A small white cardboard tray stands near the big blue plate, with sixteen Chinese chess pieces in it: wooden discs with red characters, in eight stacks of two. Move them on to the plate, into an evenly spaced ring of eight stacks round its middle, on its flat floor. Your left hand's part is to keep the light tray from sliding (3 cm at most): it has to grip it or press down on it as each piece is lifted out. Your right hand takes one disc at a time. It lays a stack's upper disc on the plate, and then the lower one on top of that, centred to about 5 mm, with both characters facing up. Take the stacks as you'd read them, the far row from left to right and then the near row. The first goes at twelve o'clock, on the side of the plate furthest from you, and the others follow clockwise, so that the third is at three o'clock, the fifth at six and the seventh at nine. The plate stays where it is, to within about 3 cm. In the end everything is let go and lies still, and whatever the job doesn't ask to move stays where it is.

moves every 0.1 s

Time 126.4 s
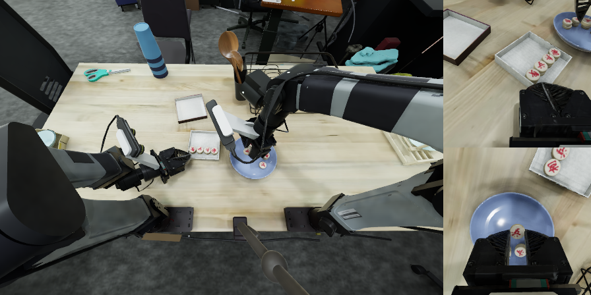C566 R530620293481597486458505591023 L477627295578537551559486421000

R548506468503460504500 L499505497498500502500
R537508476503467504500 L499505497498500502500
R521506488503478504500 L499505498
R511504495503486504500 L499505498
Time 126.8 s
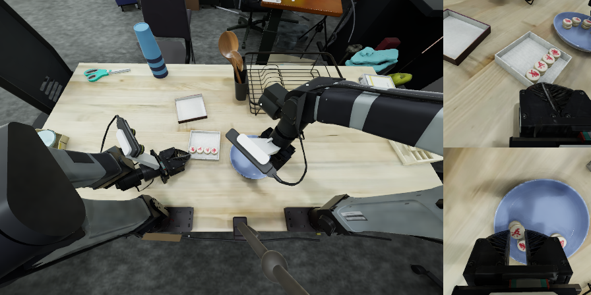C566 R541624285485597479433506574023 L477627295578537551559486421000

R505500499503493503500 L499505497
R503499501503496503500 L499505497
R503497502503498503500 L499505498
R503497502503499503500 L499505498498500502500
